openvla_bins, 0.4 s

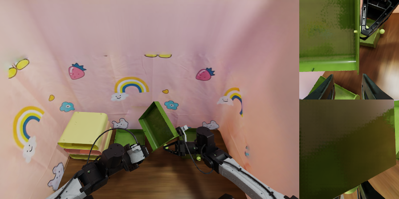R 81 233 675, -97 8 25, 26 29 92, 24. L -26 235 644, 71 -11 69, 45 83 -33, 36. Camera 878, 2 -69 -72

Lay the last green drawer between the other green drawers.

121 122 125 126 123 130 49 128 128 128 128 128 128 93
